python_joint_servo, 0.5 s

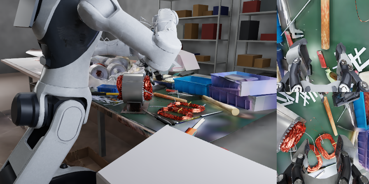R joints -43 -38 56 -119 -30 -33 72, 427 -133 265, 38 51 -77, 93 -22 31, 59. L joints 33 -78 -39 -66 69 -44 -54, 548 25 105, 32 -36 -88, -95 -12 -29, 56. Camera -448 -1048 396, 60 76 -24, 79 -62 0
right.servo_j([-0.756, -0.672, 0.969, -2.079, -0.527, -0.569, 1.261])
right.gripper.move(0.059)
left.servo_j([0.584, -1.363, -0.676, -1.160, 1.205, -0.760, -0.934])
left.gripper.move(0.056)

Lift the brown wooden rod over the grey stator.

right.servo_j([-0.689, -0.662, 0.898, -2.059, -0.514, -0.559, 1.239])
right.gripper.move(0.058)
left.servo_j([0.548, -1.375, -0.626, -1.119, 1.195, -0.757, -0.912])
